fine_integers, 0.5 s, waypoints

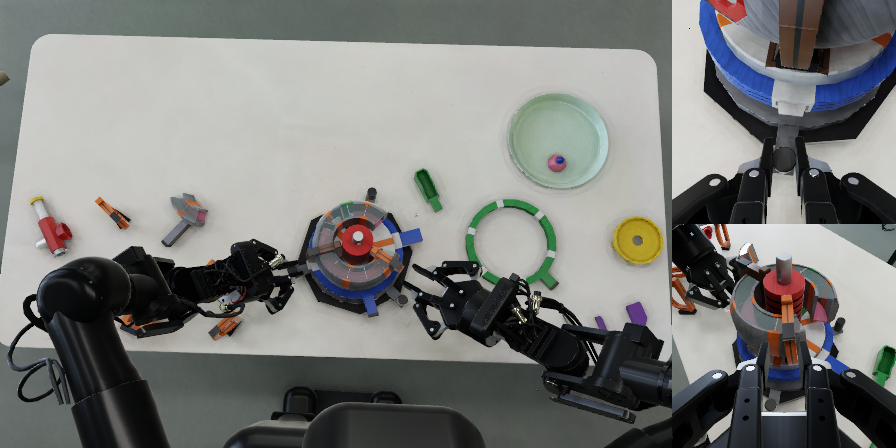R 311 -87 183, 46 73 -50, 85 -53 -1, 28. L 335 116 45, 29 -60 -75, -90 -44 1, 19. Camera 140 29 1358, 21 1 -98, 5 -100 0
31132,-8687,18263,-20739,-11396,-11901,2808,33456,11650,4471,22289,-13819,8396,1875

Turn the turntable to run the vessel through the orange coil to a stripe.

31227,-8754,18296,-20759,-11390,-11934,2943,33822,11865,4550,22389,-13772,8490,1716
